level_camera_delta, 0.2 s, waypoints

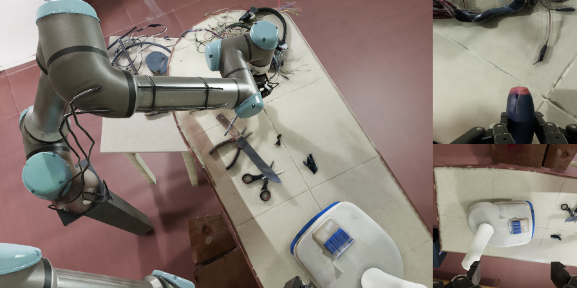R 195 715 -75, 42 87 25, -55 2 84, 87. L 109 1093 539, -5 100 -8, 87 0 -49, 35. Camera 1149, 0 95 32, 100 0 0

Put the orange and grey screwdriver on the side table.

L501490502500500500465
